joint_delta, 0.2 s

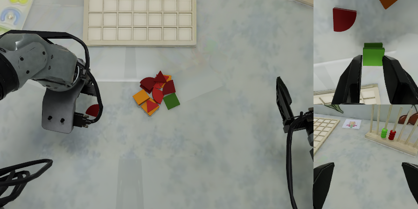R joints 5 -16 -24 -34 17 34 30, 275 -232 110, 93 19 -32, 20 -98 -1, 82. L joints -107 55 -121 10 32 -43 -33, 271 156 31, 4 3 -100, 17 98 4, 24. Camera 151 5 686, 13 1 -99, 3 -100 0

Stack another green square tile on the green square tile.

L500499499501500500500489
